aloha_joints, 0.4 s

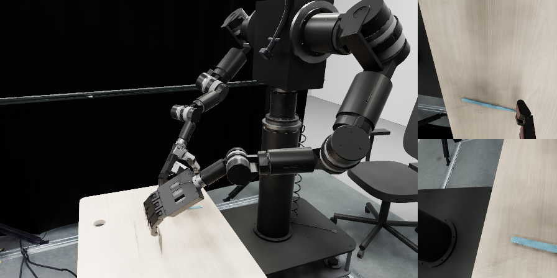R joints 138 -102 -130 -34 23 38 38, 441 37 159, -1 96 -27, 13 -27 -95, 117, tips -38 84 167, 68 210 227, 64 238 202, 64 257 170. L joints 47 71 133 58 -38 -29 136, 543 197 199, 24 -97 -7, -29 -14 95, 117, tips -34 -90 165, 53 -218 212, 49 -244 186, 48 -262 154. Camera 787 1213 804, -31 -89 -34, -94 33 0
[0.828, 1.238, 2.322, 1.004, -0.671, -0.514, 2.366, 0.96, -0.034, -0.090, 0.165, 0.053, -0.218, 0.212, 0.049, -0.244, 0.186, 0.048, -0.262, 0.154, 2.400, -1.784, -2.276, -0.591, 0.404, 0.656, 0.667, 1.00, -0.038, 0.084, 0.167, 0.068, 0.210, 0.227, 0.064, 0.238, 0.202, 0.064, 0.257, 0.170]

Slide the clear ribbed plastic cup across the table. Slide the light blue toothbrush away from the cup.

[0.938, 1.251, 2.213, 1.079, -0.501, -0.540, 2.272, 0.96, -0.034, -0.091, 0.165, 0.053, -0.218, 0.212, 0.049, -0.244, 0.186, 0.047, -0.262, 0.154, 2.403, -1.790, -2.289, -0.525, 0.434, 0.599, 0.643, 1.00, -0.037, 0.084, 0.167, 0.068, 0.210, 0.227, 0.065, 0.238, 0.202, 0.064, 0.257, 0.170]
